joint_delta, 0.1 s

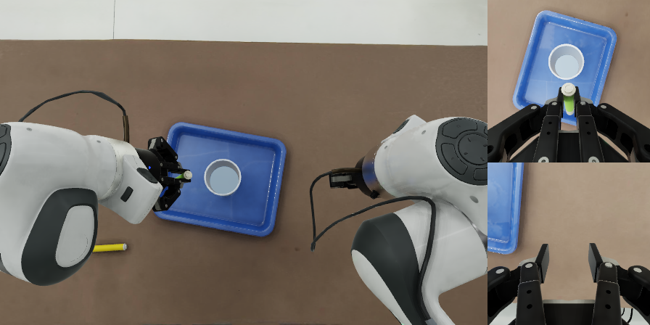R joints 26 -5 -6 -113 -1 108 18, 502 -219 227, 0 0 -100, 6 -100 1, 46. L joints -4 -6 -20 -115 -27 119 74, 511 121 242, 4 -41 -91, -100 -10 0, 15. Camera 444 12 865, 15 -2 -99, 0 -100 2

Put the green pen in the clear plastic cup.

R500500500500501500500501 L481550497538371532574485
